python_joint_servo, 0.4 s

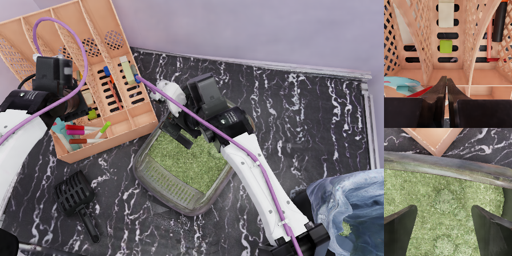R joints 34 142 138 -50 -23 -29, 462 64 120, 23 61 -76, 94 -34 1, 81. L joints 3 113 94 -43 -15 -24, 460 360 121, 44 27 -85, 52 -86 0, 0. Camera 229 2 775, 33 5 -94, 15 -99 0
right.servo_j([0.587, 2.483, 2.403, -0.872, -0.396, -0.504])
right.gripper.move(0.081)
left.servo_j([0.057, 1.969, 1.648, -0.754, -0.253, -0.423])
left.gripper.move(0.000)

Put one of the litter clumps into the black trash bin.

right.servo_j([0.582, 2.483, 2.318, -0.807, -0.395, -0.509])
right.gripper.move(0.082)
